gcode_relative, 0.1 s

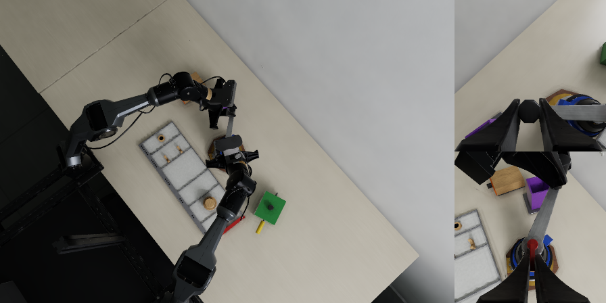R 438 -13 215, 28 58 -77, 89 -45 -1, 5. L 520 78 225, 44 -47 -76, -72 -70 1, 20. Camera 278 -204 1387, 12 16 -98, 79 -61 0

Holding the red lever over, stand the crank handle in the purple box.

T1 G91 G1 X0.3 Y0.2 Z-0.1 A0.0 B0.0 C0.0 S0.1
T2 G91 G1 X0.0 Y0.0 Z0.0 A0.0 B0.0 C0.0 S9.9
